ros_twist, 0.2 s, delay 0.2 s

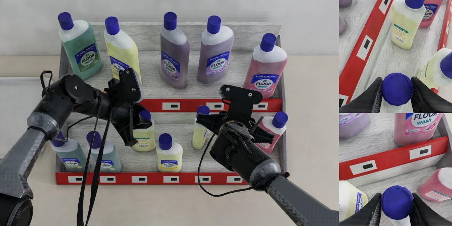R 411 -163 178, 60 -21 -77, -32 -95 1, 30. L 421 52 181, 17 -62 -77, -96 -29 1, 31. Camera 5 -6 967, 48 0 -88, -1 -100 0

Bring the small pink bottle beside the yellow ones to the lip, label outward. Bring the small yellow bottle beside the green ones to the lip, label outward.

right_twist: {linear: {x: -0.008, y: 0.006, z: 0.005}, angular: {x: -0.02, y: 0.01, z: 0.23}}
right_gripper: {position: 0.000}
left_twist: {linear: {x: 0.001, y: 0.000, z: 0.002}, angular: {x: -0.01, y: 0.00, z: 0.25}}
left_gripper: {position: 0.000}
